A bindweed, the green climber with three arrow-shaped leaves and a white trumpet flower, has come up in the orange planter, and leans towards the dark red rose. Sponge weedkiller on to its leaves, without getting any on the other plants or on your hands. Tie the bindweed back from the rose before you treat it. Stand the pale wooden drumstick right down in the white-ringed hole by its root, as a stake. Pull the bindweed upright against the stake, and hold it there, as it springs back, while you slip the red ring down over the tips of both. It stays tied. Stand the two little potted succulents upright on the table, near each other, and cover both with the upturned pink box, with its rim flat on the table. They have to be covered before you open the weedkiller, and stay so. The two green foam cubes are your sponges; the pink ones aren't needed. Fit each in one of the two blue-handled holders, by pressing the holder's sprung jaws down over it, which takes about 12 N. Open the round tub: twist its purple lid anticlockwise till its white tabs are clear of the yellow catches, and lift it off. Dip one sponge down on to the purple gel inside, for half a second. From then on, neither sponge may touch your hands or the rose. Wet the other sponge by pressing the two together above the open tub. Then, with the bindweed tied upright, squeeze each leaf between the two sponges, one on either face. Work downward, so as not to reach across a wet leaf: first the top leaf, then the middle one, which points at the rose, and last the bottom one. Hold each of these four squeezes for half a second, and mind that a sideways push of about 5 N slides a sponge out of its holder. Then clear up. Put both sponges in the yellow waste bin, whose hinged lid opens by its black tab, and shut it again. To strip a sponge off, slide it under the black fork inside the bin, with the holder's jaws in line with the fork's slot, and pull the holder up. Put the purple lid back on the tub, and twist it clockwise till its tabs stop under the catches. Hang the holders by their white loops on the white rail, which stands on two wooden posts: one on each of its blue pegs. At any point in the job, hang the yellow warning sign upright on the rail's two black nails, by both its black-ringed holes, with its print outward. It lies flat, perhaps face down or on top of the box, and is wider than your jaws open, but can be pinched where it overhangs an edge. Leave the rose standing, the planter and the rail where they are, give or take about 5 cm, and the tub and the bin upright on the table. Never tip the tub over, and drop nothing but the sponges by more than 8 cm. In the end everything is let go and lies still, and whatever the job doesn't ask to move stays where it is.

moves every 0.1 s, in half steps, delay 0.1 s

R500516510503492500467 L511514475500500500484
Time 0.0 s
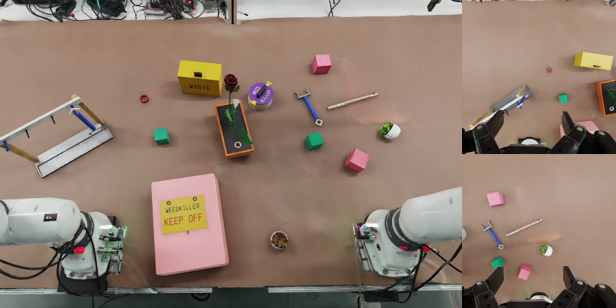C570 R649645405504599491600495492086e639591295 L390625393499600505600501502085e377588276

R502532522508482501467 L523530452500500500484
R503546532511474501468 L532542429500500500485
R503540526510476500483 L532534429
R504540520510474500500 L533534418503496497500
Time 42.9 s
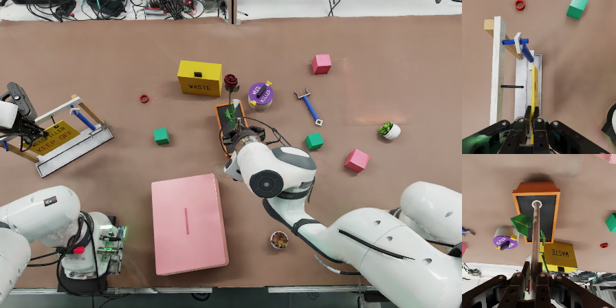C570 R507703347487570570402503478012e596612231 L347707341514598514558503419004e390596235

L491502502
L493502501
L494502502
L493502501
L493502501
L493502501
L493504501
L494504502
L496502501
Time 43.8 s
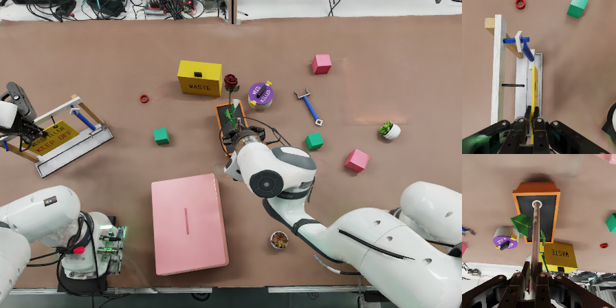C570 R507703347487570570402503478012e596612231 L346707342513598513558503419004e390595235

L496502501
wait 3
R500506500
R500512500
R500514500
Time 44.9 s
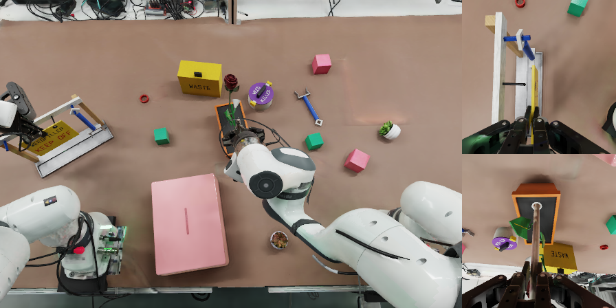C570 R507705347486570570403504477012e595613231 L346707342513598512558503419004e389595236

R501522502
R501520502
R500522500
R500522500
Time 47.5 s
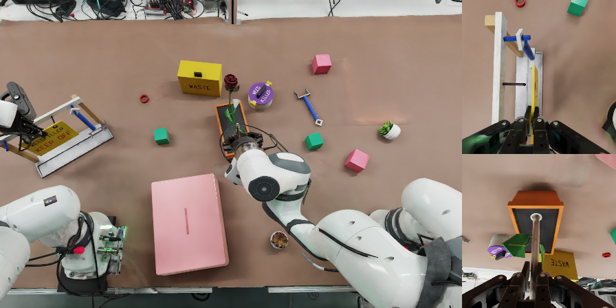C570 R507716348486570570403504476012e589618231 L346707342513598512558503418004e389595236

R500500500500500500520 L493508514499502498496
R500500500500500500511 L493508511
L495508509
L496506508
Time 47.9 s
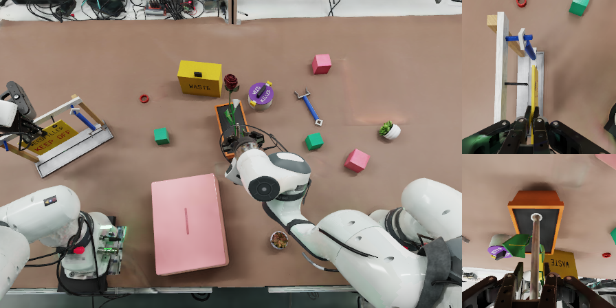C570 R507716348486570570403504476032e589618231 L345707342512598513558503418004e389595237

L496504508
L498504507
L498502507
L498502507
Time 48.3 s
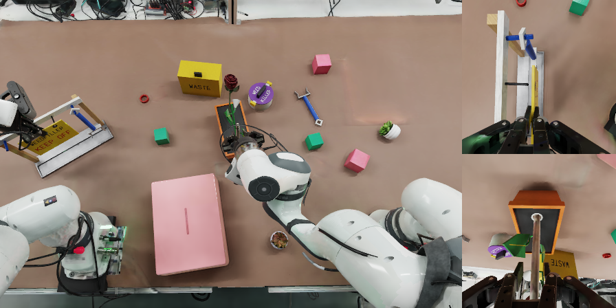C570 R507716348486570570403505476032e589618231 L345708343513598512558503418004e389594238

L498502507
L498502507
L498504507
L499504506
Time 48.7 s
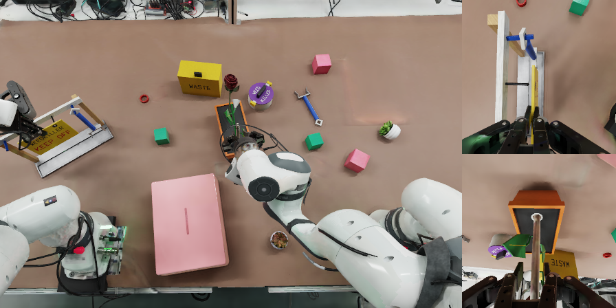C570 R507716348486569571403505476032e589618231 L345708343513598512558503418004e389594238

L498504504
hold
hold
hold
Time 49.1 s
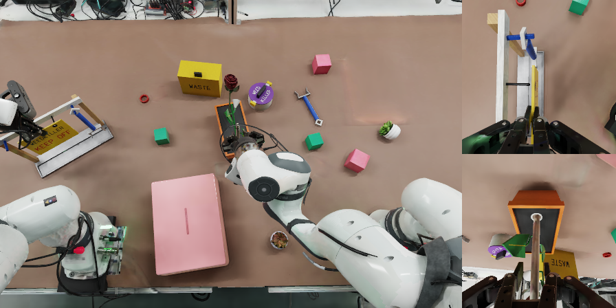C570 R507716348486569571403505476032e589618231 L345708343513598512557502418004e388593239

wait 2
R504482476 L503500503
R507466452 L505500503
R519452432498502501500 L505500503
R536450415497506500500 L505500503
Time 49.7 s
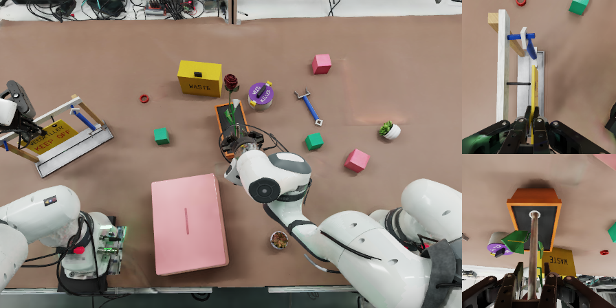C570 R506713346485568571403504476032e591617229 L344708343513598512557502418004e388593240

R567464424496516498500 L505498503
R591478438494526499500 L505498503
R605486455494534499500 L505498503
R612492472496536501500 L507500502
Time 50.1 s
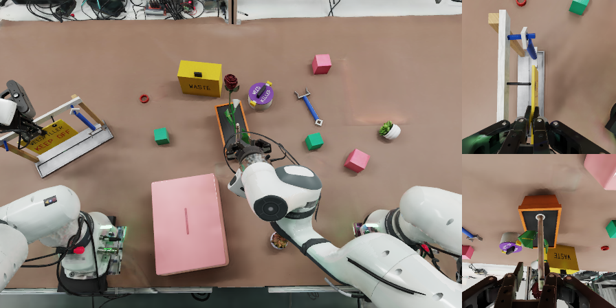C570 R513706337490568572402504483032e602615221 L344708343513598512557502418004e388593240

R614492484498538501500 L507500502
R615492488501538502500 L506500501
R617492497503538500500e547516459 L506500501
R616492503506538501500e544520459 L506500501
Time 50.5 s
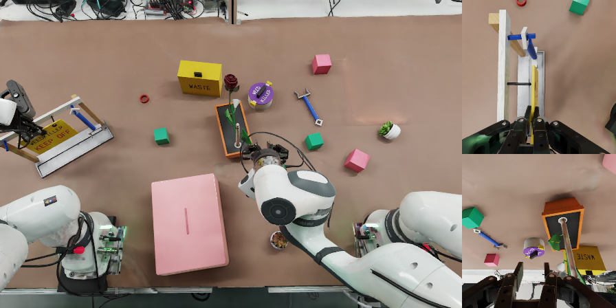C570 R527705334502570571400503501032e610613218 L344708343513598512557502418004e388593240

R616492505506538501500 L506500501
R586492504506528501500 L506500501
R587492508507528499540 L506500501
R591494510507530499540 L506500501
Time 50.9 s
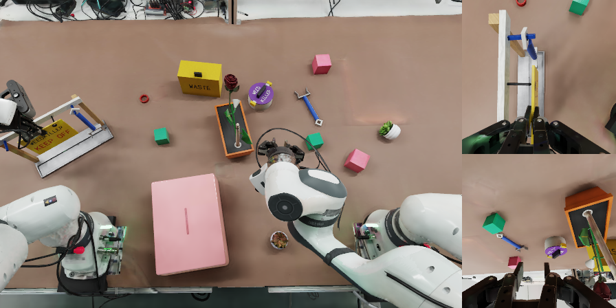C570 R541705335513571570401502517033e614613216 L344708343513598512557502418004e388593240

R605496514506534498540 L504500502
R584496508504526499540
R586498510504528499528
R591502510504530499517
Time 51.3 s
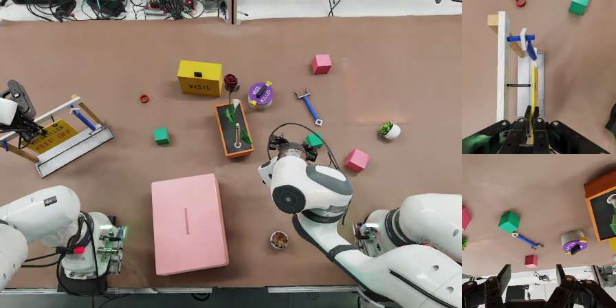C570 R552705338523570568405502531073e615614215 L345708344513598512557502418004e388593240

R602504514504534499506
R583502512504526499500
R585504518504528499500e496520483
R589506520504530499500e487518487
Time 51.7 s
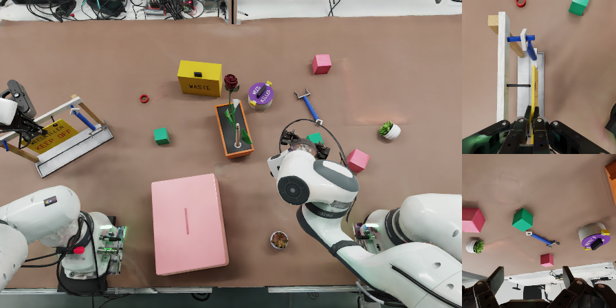C570 R564706341532569564410502543085e615614214 L345708344513598512557502418004e387593240

R600510524504536499500
R582506521503528497500
R583508522503528497500 Le509500505
R586510522503530497500 Le511500504
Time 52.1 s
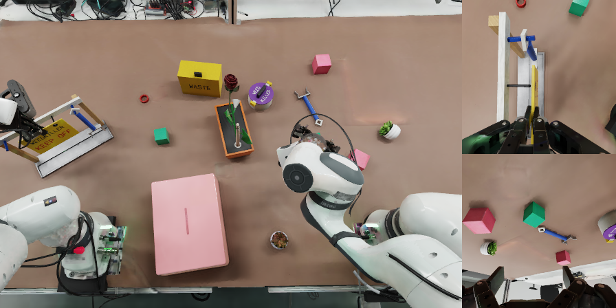C570 R575708344541569560417501556085e612614215 L345708344514598512557502418004e387593240

R597516523503534497500
R578512516500528497500 L497500497
R579516517500528497500e462512511 L496500495
R582522518500530497500 L495500497
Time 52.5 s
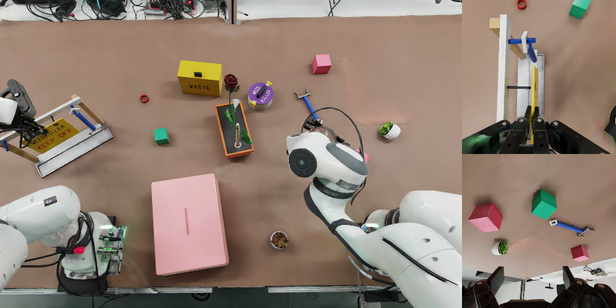C570 R586710349549569554426500567085e607615218 L345708344514598512558502418004e388593240

R591528519500536497500 L495500497
R570526512499528496500 L495500497
R571528514497528497500 L495500497
R571532514497530497500 L495500497
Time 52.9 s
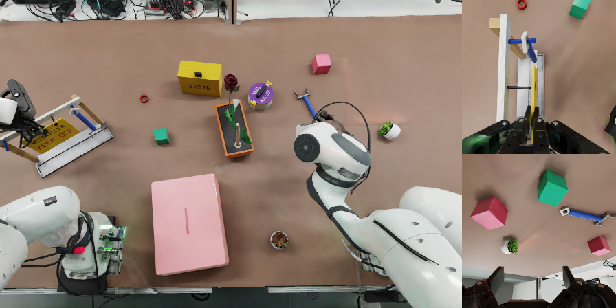C570 R598712353557567547436500577085e601615222 L345708344514598512558502418004e388593240

R577536514497534500500 L495500497
R582544518497538500500 L496500495
R582548521496540501500 L497500497
R573550520496538501500e436494592
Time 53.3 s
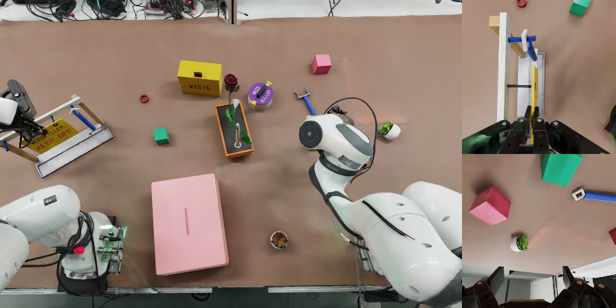C570 R610715357565565538449500586085e593616228 L345708344513598512557502418004e389593240

R569554521495538504500e439492602
R566558521494540505500
R558556517494536505500
R558558517494538505500
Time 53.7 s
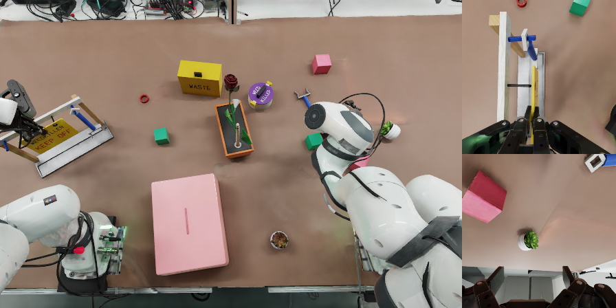C570 R624721361572564526467500594085e583617241 L345708344513598512557502418004e389593240

R560560516497540505500
R551556512497536505500
R553560511497538505500
R552564509497542505500
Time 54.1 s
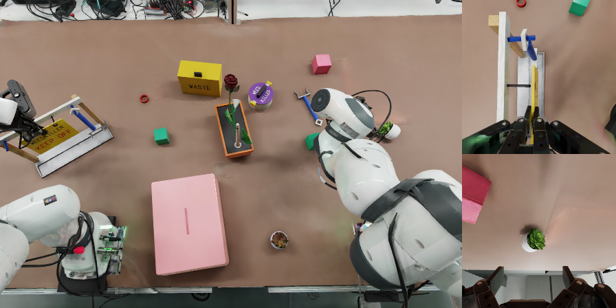C570 R635727365576563512485499599085e576619257 L345708344513598512557502418004e389593240

R541558505497538505500
R545558504495540504500
R543556501497540503500
R538552499497538500500
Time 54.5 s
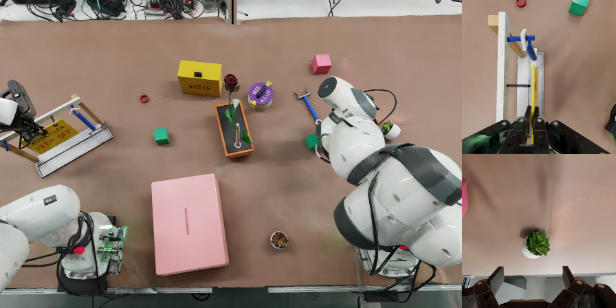C570 R644734367576565498503499600085e573621273 L345708344514598512557502418004e389593240

R536548496499532498500e484540575
R530540496497524497500e483542558
R525536492497518497500
R518530490496514495500 Le509500505
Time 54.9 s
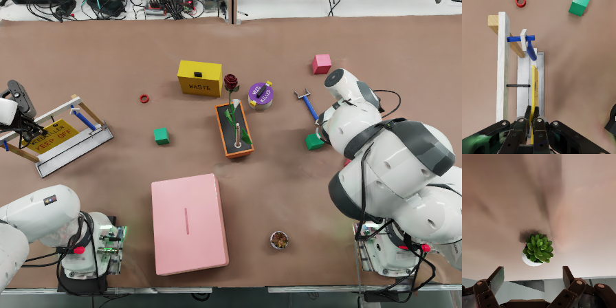C570 R650740368574566487517499598085e573623285 L345708344514598512557502418004e389593240

R515526490496512495500 Le509500505
R514524491498510494500
R512524493498510494500
R512524493497510497500
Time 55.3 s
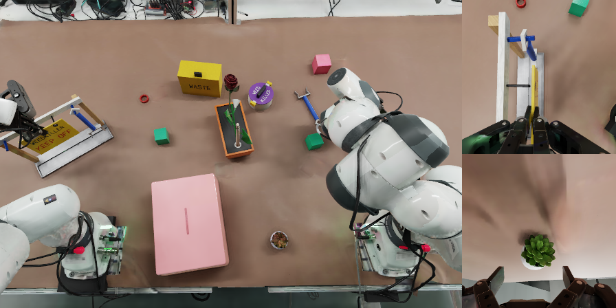C570 R653742368574566484522500598085e573625289 L345708344514598512557502418004e390593241

R512524493497510497500
R508520494497508497500
R503518495497506497500
R499516493
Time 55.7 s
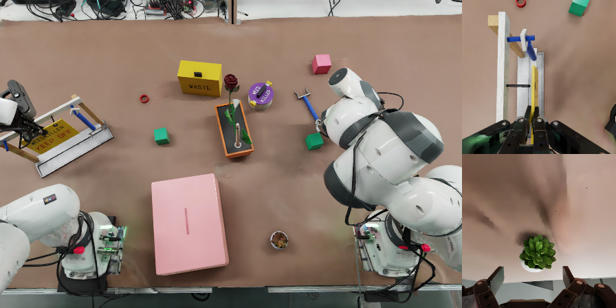C570 R655744368574565482524499597085e572626291 L345708344514598512557502418004e390593241

R496514493
R496512493
R498512494
R498512494
R499512493
R499512493
R499512493
R499512493
R499512493
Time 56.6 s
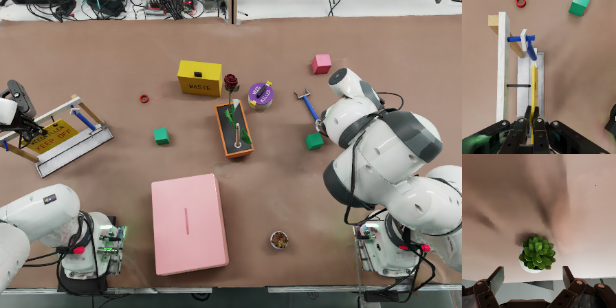C570 R655744368574565482525499597085e572627291 L345708344514598512557502418004e390593241

R499510496
R500506497
hold
hold
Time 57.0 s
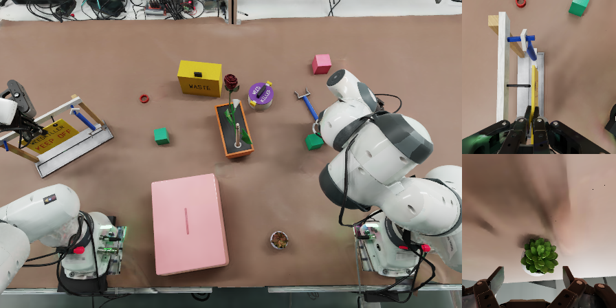C570 R654746367574564480527499596085e570630291 L345708344514598512557502418004e390593241

hold
hold
hold
hold
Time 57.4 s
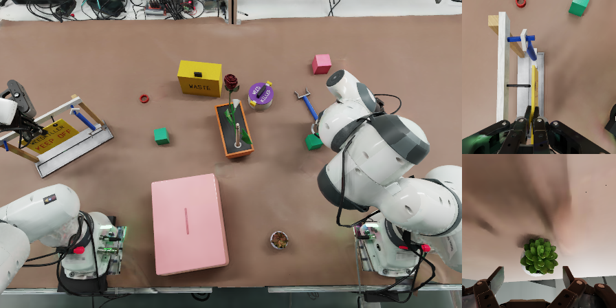C570 R655746367575563480526499596085e570631291 L345708344514598512557502418004e390593241

hold
hold
hold
R516514494 L498500504
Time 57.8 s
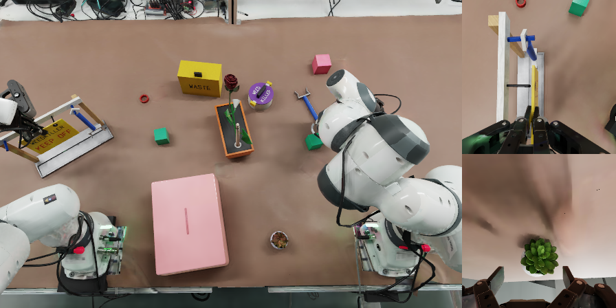C570 R655746367574564480526500597085e570631292 L345708344514598512557502418004e390593241

R532528489 L495500507
R535530489 L495500507
R542536488 L494502508
R544538490502500499500 L493504511
R540538492 L493504511
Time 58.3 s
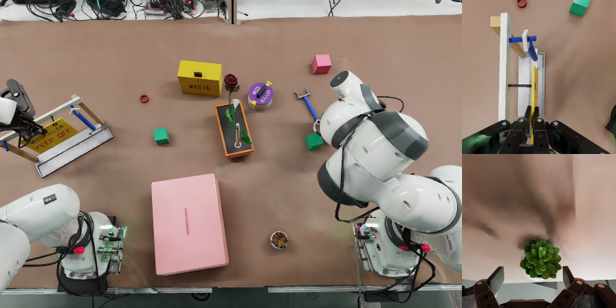C570 R658748365573564478528501596085e570631294 L345707344513598512557502418004e390593241

R535532495 L493506511
R530528496 L492506512
R525526495 L490506513
R522524495 L489506515
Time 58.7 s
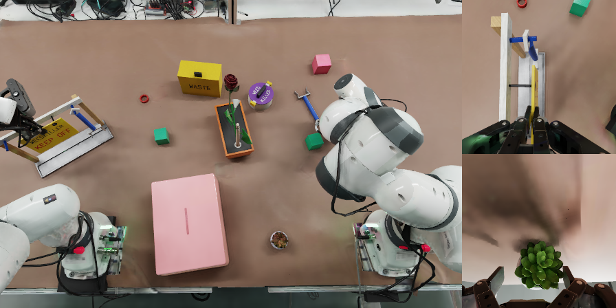C570 R662752364574564477529501596085e570634297 L344707344513598512557502418004e390593241

R522524495 L488506517
R519522498 L487504516
R516518497 L487504519
R512516498 L484504521
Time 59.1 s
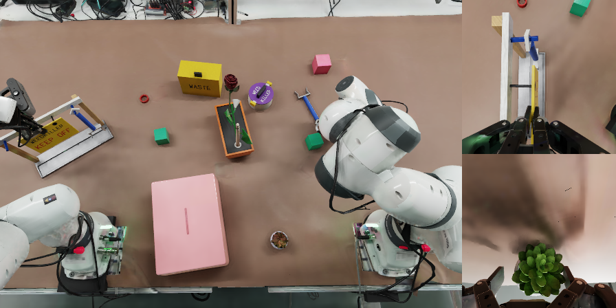C570 R664753364574564477529501596085e570635298 L344708345514598511557501418004e389592243

R507514499 L485504520
R507512499 L487504519
R507512499 L487504516
R507512499 L489504515
